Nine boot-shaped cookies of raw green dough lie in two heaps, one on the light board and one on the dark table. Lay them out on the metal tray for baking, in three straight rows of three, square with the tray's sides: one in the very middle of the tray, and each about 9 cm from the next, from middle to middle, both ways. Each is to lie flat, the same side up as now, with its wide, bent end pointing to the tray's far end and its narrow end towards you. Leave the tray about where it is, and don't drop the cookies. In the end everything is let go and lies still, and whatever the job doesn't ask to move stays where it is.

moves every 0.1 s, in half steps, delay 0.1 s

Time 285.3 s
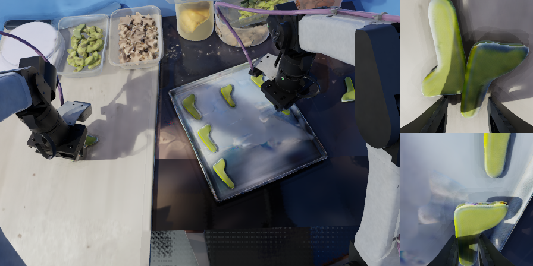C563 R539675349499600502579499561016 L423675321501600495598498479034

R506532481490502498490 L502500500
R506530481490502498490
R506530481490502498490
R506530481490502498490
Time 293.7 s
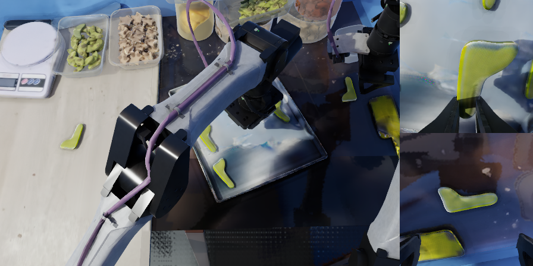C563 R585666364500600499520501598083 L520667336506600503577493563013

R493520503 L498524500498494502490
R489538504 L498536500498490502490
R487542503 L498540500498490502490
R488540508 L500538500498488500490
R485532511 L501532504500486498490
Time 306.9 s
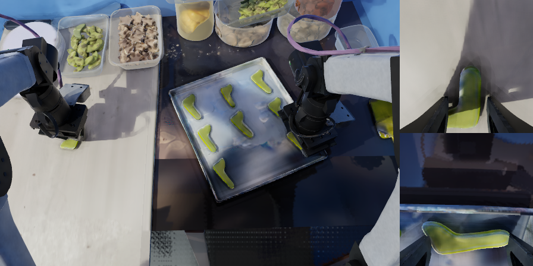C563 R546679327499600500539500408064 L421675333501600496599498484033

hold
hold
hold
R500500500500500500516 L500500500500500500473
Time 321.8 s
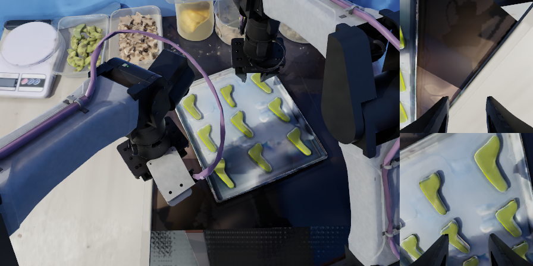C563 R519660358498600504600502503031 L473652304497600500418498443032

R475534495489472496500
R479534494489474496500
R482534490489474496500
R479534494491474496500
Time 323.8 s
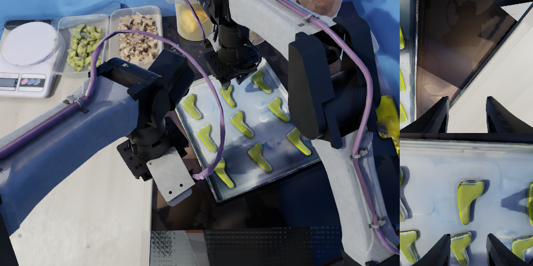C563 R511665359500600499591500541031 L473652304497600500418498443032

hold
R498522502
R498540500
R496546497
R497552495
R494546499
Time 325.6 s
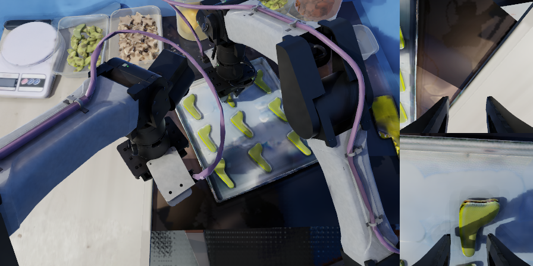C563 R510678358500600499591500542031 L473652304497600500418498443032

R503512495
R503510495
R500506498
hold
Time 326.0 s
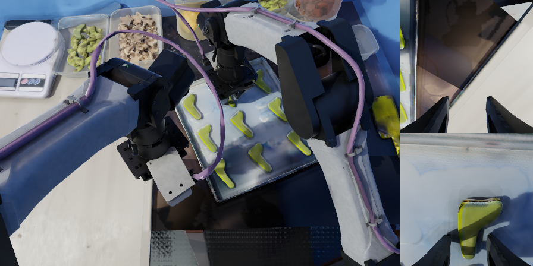C563 R510679357501600498591500541031 L473652304497600500418498443032

hold
hold
hold
R500498500500500500474
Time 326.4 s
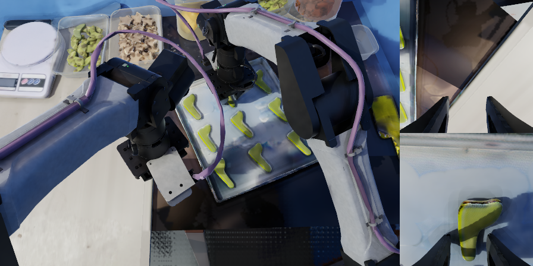C563 R510679358501600498591500541031 L473652304497600500418498443032

R500498500500500500474
R500498500500500500489
R500498500500500502493
R500498500500500502493
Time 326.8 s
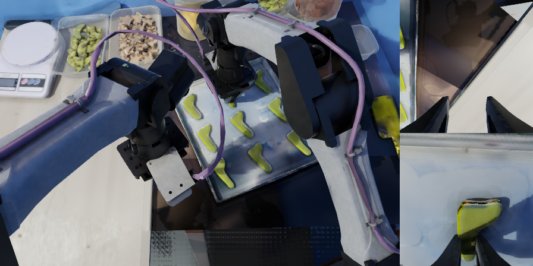C563 R510679358501600498591500541012 L473652304497600500418498443032

R500498500500500502493
R500492500500498502490
R500484500500494500490
R502484502500480500490
R501486506502466502490
R500490508502464502490
R500496508502468502490
R500498510502476502490
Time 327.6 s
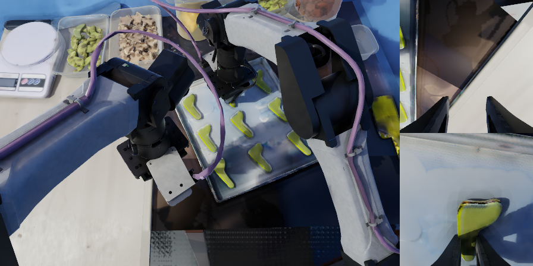C563 R510679358501600498585500552012 L473652304497600500418498443032

R500498510502484502490
R500498508502490502490
R500498508502494502490
R500498508
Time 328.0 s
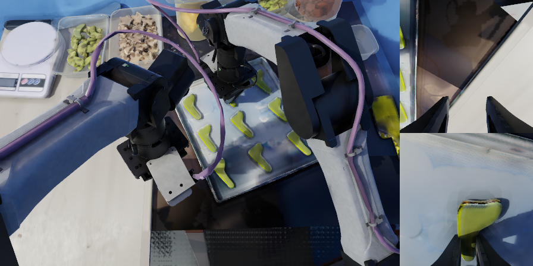C563 R510679358501600498582500557012 L473652304497600500418498443032

R498498508
R499498506
R499498504
hold
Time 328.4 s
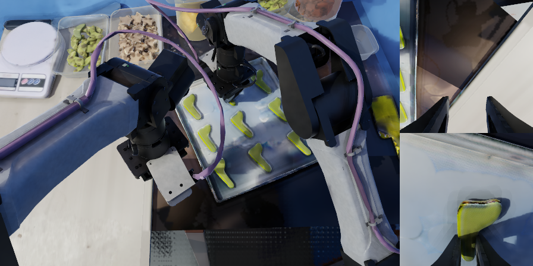C563 R510679359500600499581500558012 L473652304497600500418498443032

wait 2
R502500500500500500516
R502500500500500500516
R500500500500500500513
hold
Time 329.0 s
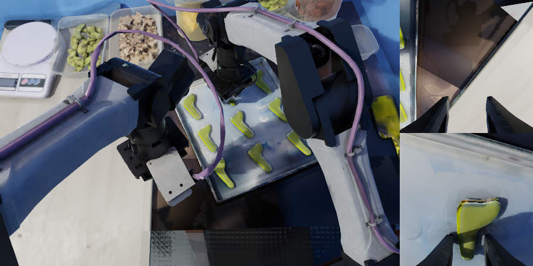C563 R510679359500600499581500558027 L473652304497600500418498443032

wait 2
R500476500
R500452500
R515432499
R532422494498496500500
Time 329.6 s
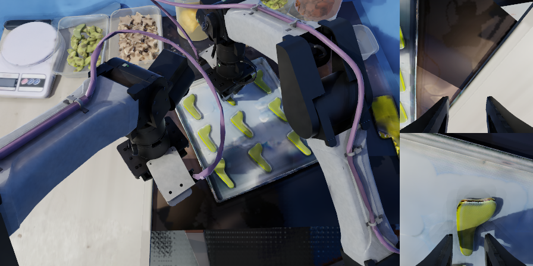C563 R509675360500600500581500558027 L473652304497600500418498443032

R565414491
R589398494
R595394497
R589406492
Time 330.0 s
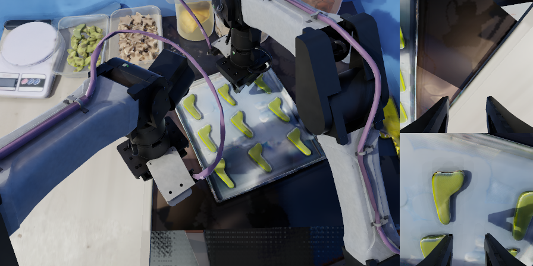C563 R521666362500600499582500558027 L473652304497600500418498443032

R583424485500496500500
R556452477
R560460476
R568462477496498499500
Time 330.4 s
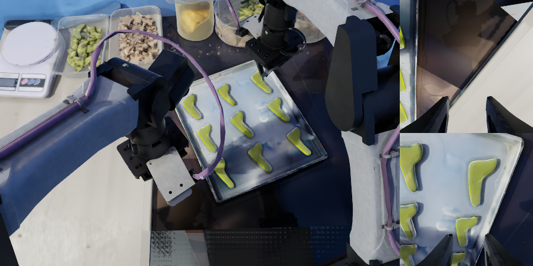C563 R534658362500600499582500558027 L473652304497600500418498443032

R577456481
R589460486
R587466485500500500500
R577474483
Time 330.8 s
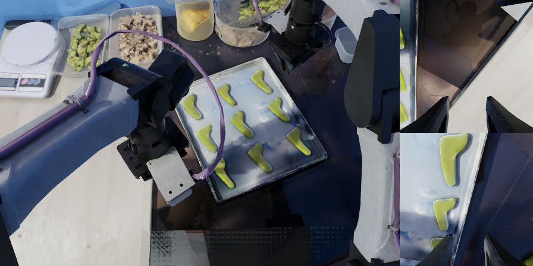C563 R548656362500600499583501555027 L473652304497600500418498443032

R551478482
R540478484
R534476485
R533474487
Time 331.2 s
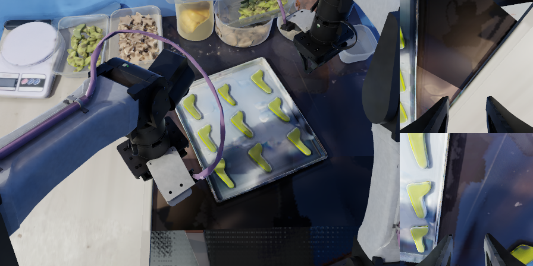C563 R555656362500600498583501556027 L473652304497600500418498443032

R530476486
R528476483
R520476484
R515476485
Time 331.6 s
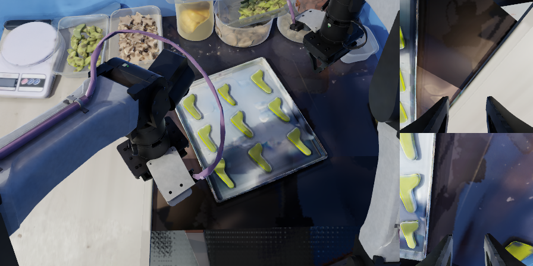C563 R560656362500600497583501556027 L473652304497600500418498443032

R515476487
R517476487504496501500
R519476488
R515476489
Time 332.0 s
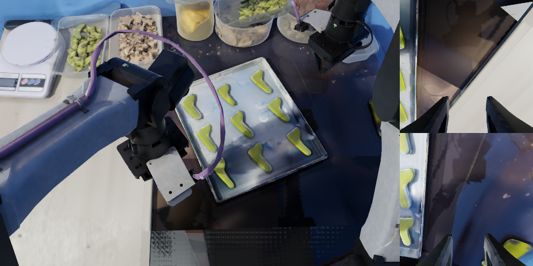C563 R562656362500600497582502557027 L473652304497600500418498443032

R506474491
R500476490
R498476491
R498476491
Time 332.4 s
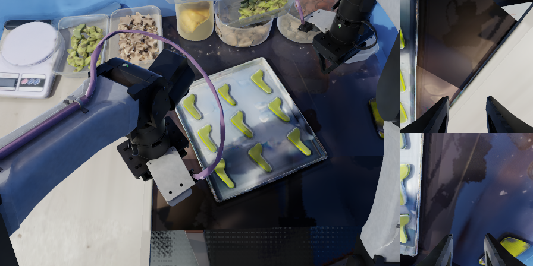C563 R563656361500600497582502558027 L473652304497600500418498443032

R498476491
R497478493
R497486495
R499498496
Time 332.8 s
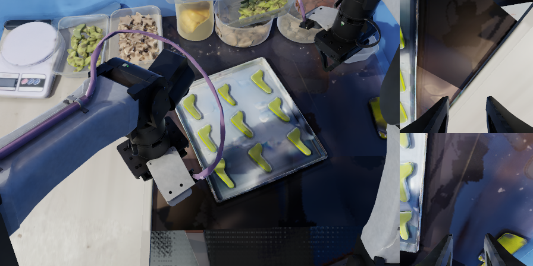C563 R563652361500600500582500558027 L473652304497600500418498443032

R499506496
R498506498
R498504500
hold
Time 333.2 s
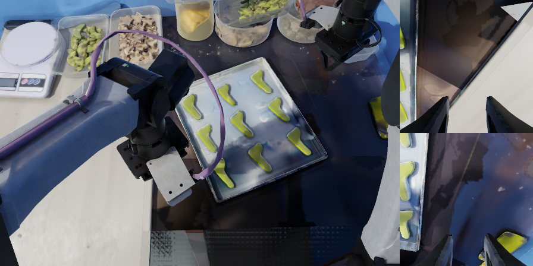C563 R563652361500600500582500558027 L473652304497600500418498443032

hold
hold
hold
hold
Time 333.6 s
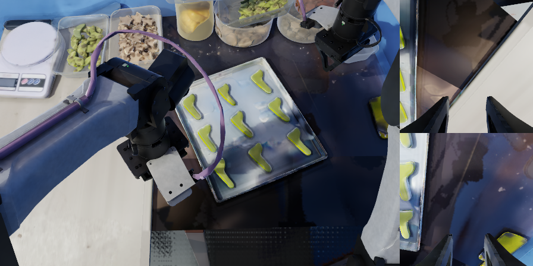C563 R563652361500600500582500558027 L473652304497600500418498443032

hold
hold
hold
hold
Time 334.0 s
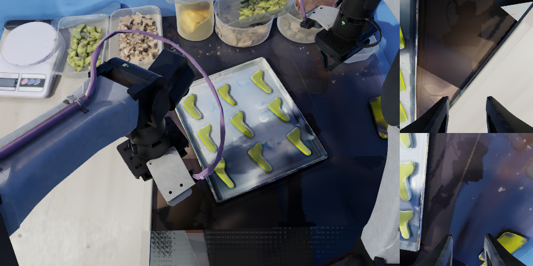C563 R563652361500600500582500558027 L473652304497600500418498443032

hold
hold
hold
hold
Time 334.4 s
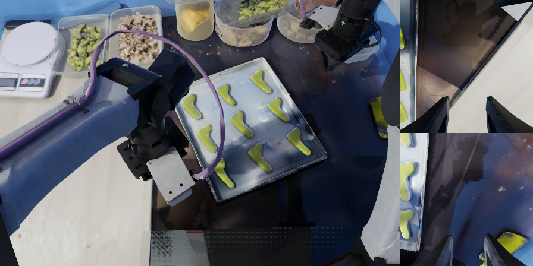C563 R563652361500600500582500558027 L473652304497600500418498443032

done
